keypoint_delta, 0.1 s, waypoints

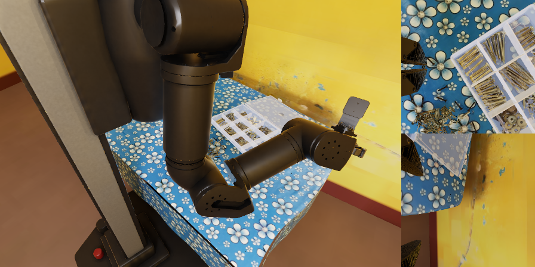R 450 577 561, 51 59 63, 79 -3 -62, 92. L 1 633 773, 9 100 -1, 0 -1 -100, 4. Camera 697, 0 69 72, 100 0 0

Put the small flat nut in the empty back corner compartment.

L532490488511498505511498496
